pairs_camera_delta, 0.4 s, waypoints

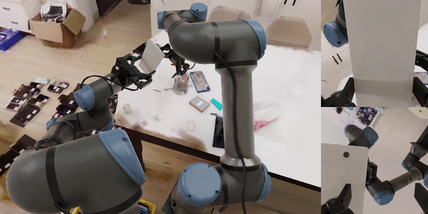R 20 -159 874, -56 68 -47, 72 68 14, 88. L -52 -176 851, 66 -50 56, 64 76 -7, 80. Camera 818, -1 -62 -78

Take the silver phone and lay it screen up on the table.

R: position x=+66 y=+56 z=+81 rotation rx=+24.9 ry=+0.1 rz=-11.9 | L: position x=+0 y=+0 z=+0 grip=-40
